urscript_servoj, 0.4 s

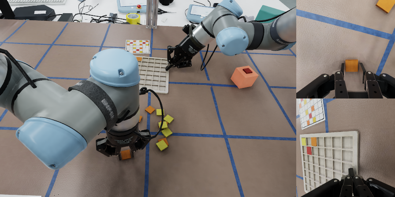R joints 91 -54 102 -143 -57 7, 624 -79 20, 5 54 -84, -6 -84 -54, 0. L joints -123 -98 -140 -32 91 -49, 234 59 15, 0 -1 -100, 26 -97 0, 33. Camera 14 7 500, 67 -1 -75, 3 -100 3
servoj([1.5883, -0.9455, 1.7772, -2.4929, -0.9906, 0.1183]) # right
rq_move(255) # right
servoj([-2.1523, -1.7023, -2.4369, -0.5594, 1.5808, -0.8521]) # left
rq_move(160) # left

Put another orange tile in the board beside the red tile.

servoj([-2.1489, -1.6677, -2.4239, -0.6073, 1.5807, -0.8484]) # left
rq_move(255) # left
